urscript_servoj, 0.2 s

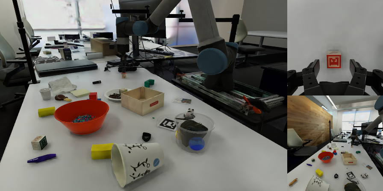R joints -240 -67 111 -135 -90 -41, 388 -410 58, 1 -1 -100, -34 -94 0, 55. Camera 731 689 358, -37 -84 -39, -92 40 0
servoj([-4.1952, -1.1700, 1.9449, -2.3507, -1.5691, -0.7100])
rq_move(89)

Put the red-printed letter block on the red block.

servoj([-4.1960, -1.1202, 1.9666, -2.4197, -1.5660, -0.7079])
